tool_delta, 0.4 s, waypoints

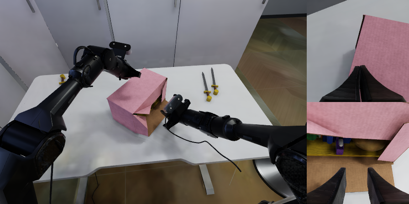R 51 521 406, -55 51 66, 65 -23 72, 25. L -99 417 510, 23 77 59, 93 0 -36, 0. Camera 607, 0 76 65, 100 0 0

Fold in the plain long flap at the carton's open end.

R495389480545502505501 L502498499500501500500
